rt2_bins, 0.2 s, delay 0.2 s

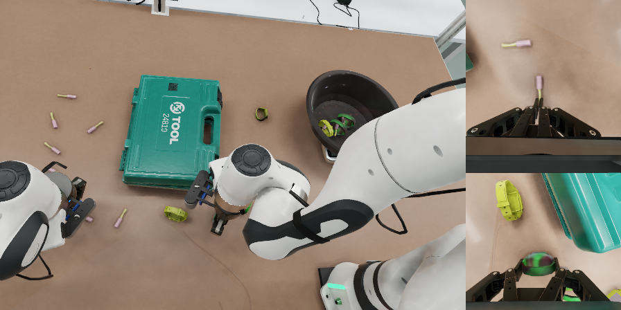R 200 -147 19, 0 0 -100, 90 -43 0, 61. L 223 235 15, 1 1 -100, -87 50 0, 6. Camera -1 -2 851, 42 -20 -89, -6 -98 20

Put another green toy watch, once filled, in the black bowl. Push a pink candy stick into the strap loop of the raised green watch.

0 128 128 135 128 128 128 196 128 127 140 128 128 128 255
